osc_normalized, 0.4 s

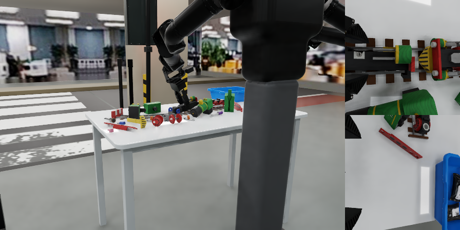R 341 -431 195, 58 8 -81, 6 -100 -6, 99. L 556 54 58, 10 -43 -90, -99 -6 -8, 49. Camera -729 828 344, 86 -46 -23, -47 -88 0

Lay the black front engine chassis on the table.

[0.000, 0.000, 0.000, 0.000, 0.000, 0.000, -1.00, 0.005, -0.029, -0.051, 0.000, 0.000, 0.000, 0.03]
